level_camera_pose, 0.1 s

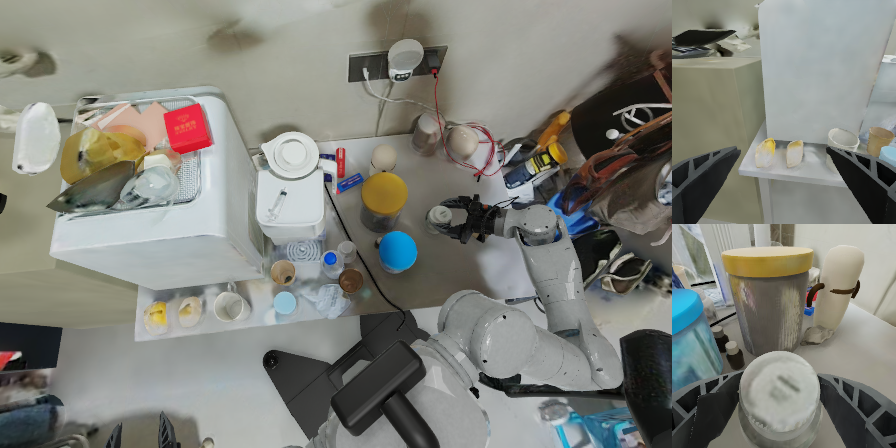R 304 927 375, -80 50 33, 39 0 92, 62. L -386 775 -133, -25 25 93, 97 1 25, 79. Camera 1033, 0 94 35, 100 0 0
R576732344420550533539500592062 L403694217475525593597501525079

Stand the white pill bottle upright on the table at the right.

R576729344420550533538500592021
